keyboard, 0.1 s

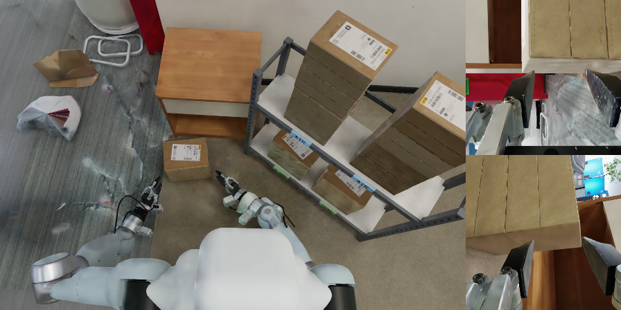R -53 1343 395, -72 15 67, -2 -98 21, 47. L -306 1343 366, 39 21 90, 3 97 -25, 47. Camera 1519, 1 94 34, 100 -1 0

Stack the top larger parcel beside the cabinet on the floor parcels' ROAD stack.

R> d1 L> x1
